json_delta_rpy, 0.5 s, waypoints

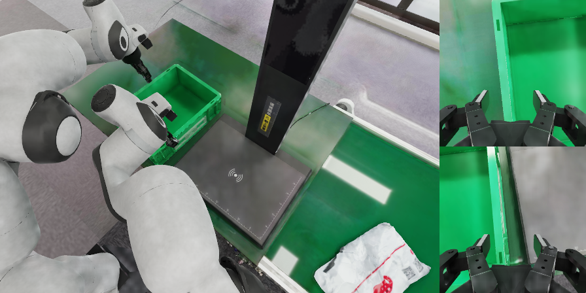R 485 344 187, 34 -2 -94, -16 -99 -4, 60. L 627 628 191, 17 0 -99, -16 -99 -3, 60. Camera 278 -47 878, 36 29 -89, 62 -78 0

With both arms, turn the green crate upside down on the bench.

{"right": {"position": {"x": 16.9, "y": 42.3, "z": -13.7}, "rotation": {"roll": -2.6, "pitch": -1.4, "yaw": 6.1}, "grip": 0.71}, "left": {"position": {"x": 24.6, "y": 24.8, "z": -12.0}, "rotation": {"roll": -1.8, "pitch": -0.3, "yaw": 6.1}}}
